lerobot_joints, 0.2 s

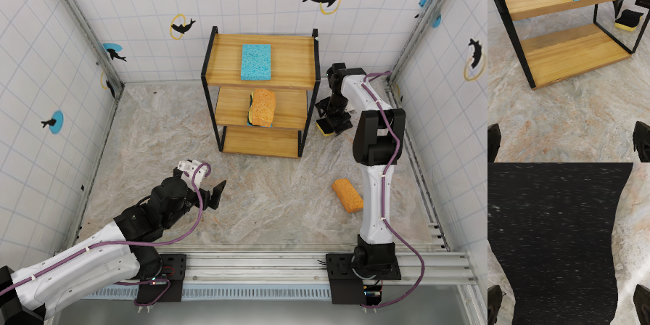R joints 4 142 124 -68 2 67, 498 -284 28, 8 -3 -100, -90 -44 -6, 95. L joints -50 40 22 -10 -18 -9, 218 128 169, 78 -45 -44, -50 -87 0, 96. Camera -121 2 845, 49 4 -87, 0 -100 -4
{"right_j1.pos": 3.8, "right_j2.pos": 141.7, "right_j3.pos": 124.2, "right_j4.pos": -67.8, "right_j5.pos": 1.9, "right_j6.pos": 66.8, "right_grip.pos": 100, "left_j1.pos": -50.4, "left_j2.pos": 39.8, "left_j3.pos": 22.3, "left_j4.pos": -10.0, "left_j5.pos": -18.0, "left_j6.pos": -8.9, "left_grip.pos": 100}

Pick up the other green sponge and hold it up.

{"right_j1.pos": 3.9, "right_j2.pos": 142.0, "right_j3.pos": 122.2, "right_j4.pos": -64.8, "right_j5.pos": 2.2, "right_j6.pos": 67.0, "right_grip.pos": 100, "left_j1.pos": -50.4, "left_j2.pos": 39.8, "left_j3.pos": 22.3, "left_j4.pos": -10.0, "left_j5.pos": -18.0, "left_j6.pos": -8.9, "left_grip.pos": 100}
